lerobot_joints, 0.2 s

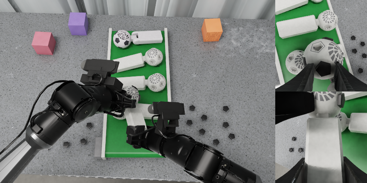R joints 60 74 -71 -13 46 68, 199 9 186, 46 57 -68, 20 -81 -54, 44. L joints -42 86 -91 -3 64 -33, 278 55 209, 41 -41 -81, -26 -91 33, 29. Camera -1 0 850, 42 2 -91, 3 -100 -1
{"right_j1.pos": 59.6, "right_j2.pos": 74.1, "right_j3.pos": -71.0, "right_j4.pos": -13.4, "right_j5.pos": 45.8, "right_j6.pos": 68.2, "right_grip.pos": 44, "left_j1.pos": -42.3, "left_j2.pos": 86.2, "left_j3.pos": -90.8, "left_j4.pos": -2.9, "left_j5.pos": 64.2, "left_j6.pos": -33.2, "left_grip.pos": 29}

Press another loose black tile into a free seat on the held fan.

{"right_j1.pos": 59.4, "right_j2.pos": 74.0, "right_j3.pos": -70.6, "right_j4.pos": -13.4, "right_j5.pos": 46.1, "right_j6.pos": 68.3, "right_grip.pos": 0, "left_j1.pos": -42.2, "left_j2.pos": 85.4, "left_j3.pos": -90.8, "left_j4.pos": -3.4, "left_j5.pos": 64.6, "left_j6.pos": -33.0, "left_grip.pos": 28}
